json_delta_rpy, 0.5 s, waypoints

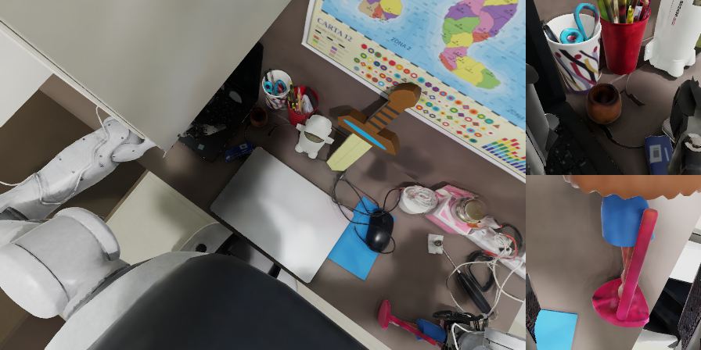R 261 -457 140, 2 -23 -97, -95 -31 5, 95. L 383 307 185, 82 -57 -5, -57 -82 0, 81. Camera 202 30 856, 16 12 -98, 59 -81 0

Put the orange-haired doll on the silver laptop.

{"right": {"position": {"x": -15.0, "y": -15.9, "z": -3.7}, "rotation": {"roll": -2.6, "pitch": -1.6, "yaw": -3.2}}, "left": {"position": {"x": 0.0, "y": -0.1, "z": 0.0}}}
